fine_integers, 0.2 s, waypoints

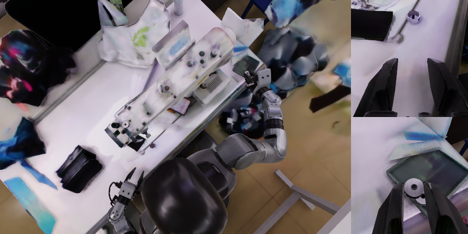R 115 -455 45, 80 -32 -51, -39 -92 -4, 19. L 112 178 42, 34 -80 -50, -92 -39 0, 32. Camera 147 -59 792, 5 -4 -100, -66 -75 0
11537,-45473,4485,25356,-5494,14525,1920,11201,17799,4203,19404,-12859,11224,3164

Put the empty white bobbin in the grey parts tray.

10815,-47166,4871,24907,-5965,14227,1277,11200,17820,4181,19422,-12848,11201,3246
